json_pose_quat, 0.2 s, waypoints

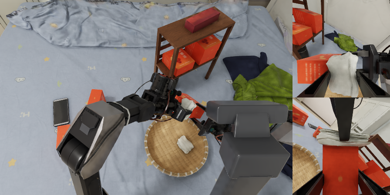R 337 -28 230, 81 51 -30, 54 -43 72, 49. L 329 24 272, 25 -74 -62, -81 -52 29, 44. Camera 0 194 876, 53 -4 -85, -4 -100 2
{"right": {"position": [0.337, -0.028, 0.230], "rotation": [0.087, 0.612, 0.525, 0.585], "gripper": 0.049}, "left": {"position": [0.329, 0.024, 0.272], "rotation": [0.315, 0.817, -0.377, 0.302], "gripper": 0.044}}

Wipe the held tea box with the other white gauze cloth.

{"right": {"position": [0.338, -0.029, 0.230], "rotation": [0.084, 0.611, 0.524, 0.587], "gripper": 0.005}, "left": {"position": [0.348, 0.036, 0.259], "rotation": [0.317, 0.817, -0.381, 0.294], "gripper": 0.000}}
